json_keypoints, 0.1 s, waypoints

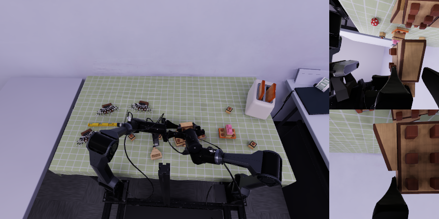R 269 -62 196, 86 12 -49, -15 99 -1, 63. L 263 -12 159, 6 -94 -33, 98 12 -16, 42. Camera -195 18 1016, 57 4 -82, 3 -100 -2
{"right": {"points": [165.6, -76.5, 255.4, 275.0, -102.9, 196.5, 262.6, -20.5, 195.7]}, "left": {"points": [255.2, 100.9, 198.4, 293.3, -8.5, 154.1, 232.1, -16.1, 164.3]}}

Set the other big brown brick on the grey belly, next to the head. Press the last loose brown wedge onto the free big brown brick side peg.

{"right": {"points": [176.4, -80.4, 262.5, 279.2, -93.4, 198.3, 276.3, -51.6, 198.8]}, "left": {"points": [254.2, 112.2, 203.0, 292.6, 2.9, 158.7, 230.7, -4.7, 168.8]}}
